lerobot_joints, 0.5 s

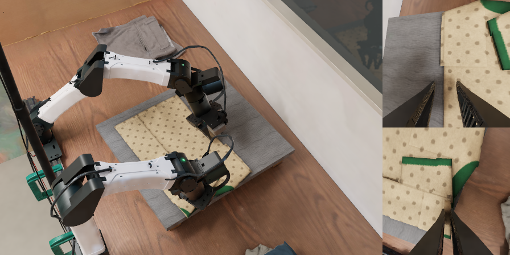R joints -1 90 64 -47 -12 -27, 333 -229 118, 29 18 -94, 44 -90 -4, 11. L joints -27 138 126 -53 19 52, 483 -54 112, 22 -46 -86, -97 -15 -17, 39. Camera 26 -756 1221, 29 54 -79, 88 -47 0
{"right_j1.pos": -1.2, "right_j2.pos": 90.1, "right_j3.pos": 63.5, "right_j4.pos": -47.2, "right_j5.pos": -11.7, "right_j6.pos": -26.6, "right_grip.pos": 12, "left_j1.pos": -27.4, "left_j2.pos": 137.6, "left_j3.pos": 125.8, "left_j4.pos": -52.6, "left_j5.pos": 18.7, "left_j6.pos": 52.3, "left_grip.pos": 41}

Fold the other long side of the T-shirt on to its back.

{"right_j1.pos": -1.1, "right_j2.pos": 90.2, "right_j3.pos": 63.7, "right_j4.pos": -47.3, "right_j5.pos": -11.4, "right_j6.pos": -26.1, "right_grip.pos": 0, "left_j1.pos": -27.4, "left_j2.pos": 138.6, "left_j3.pos": 126.7, "left_j4.pos": -53.3, "left_j5.pos": 18.5, "left_j6.pos": 52.1, "left_grip.pos": 42}
